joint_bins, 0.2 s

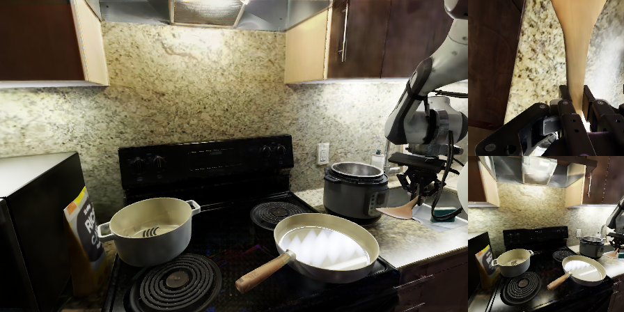R joints -46 19 -4 -124 1 146 37, 356 -450 165, -1 -5 -100, 100 6 -1, 16. Camera -4 434 534, 86 -44 -26, -46 -89 -3

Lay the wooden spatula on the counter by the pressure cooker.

126 144 129 135 130 136 126 1
